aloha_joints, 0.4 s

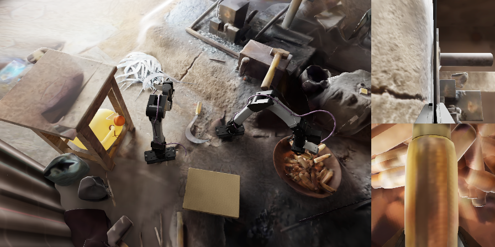R joints -130 105 81 -43 0 0, -334 -523 121, -30 -25 -92, -63 78 0, 31. L joints -19 103 42 60 -9 -90, 440 31 200, 93 -36 -2, 2 -1 100, 2. Camera -560 301 1280, 49 -19 -85, -37 -93 0
[-0.330, 1.804, 0.736, 1.043, -0.156, -1.571, 0.02, -2.274, 1.830, 1.411, -0.755, -0.007, -0.003, 0.34]

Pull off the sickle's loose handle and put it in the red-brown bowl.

[-0.330, 1.804, 0.736, 1.043, -0.156, -1.571, 0.00, -2.273, 1.836, 1.379, -0.718, -0.005, -0.003, 0.00]
